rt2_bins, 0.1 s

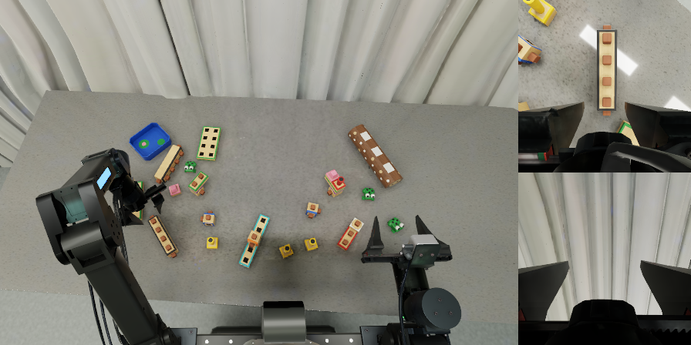R 245 -252 285, 100 0 -3, 0 100 1, 84. L 332 359 76, -20 -15 -97, -57 82 -1, 53. Camera 55 30 936, 43 1 -90, -1 -100 -2

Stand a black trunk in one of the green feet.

0 128 128 128 128 128 128 0 128 128 128 128 127 128 95
